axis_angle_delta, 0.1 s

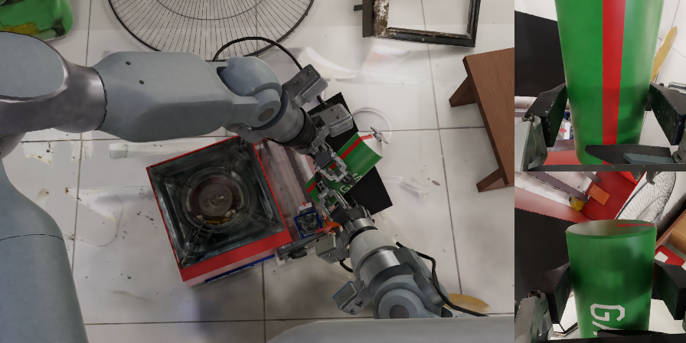R 382 -75 211, 81 27 -53, 21 70 68, 64. L 399 -99 232, -16 -58 -80, -82 -37 43, 64. Camera 105 62 1183, 30 -1 -96, -2 -100 0

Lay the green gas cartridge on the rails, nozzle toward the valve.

right position: 0.0 0.0 0.0; rotation: 0.29 -0.86 0.43 0.1; gripper: 2.9
left rotation: -0.41 -0.89 0.20 0.2; gripper: 2.2
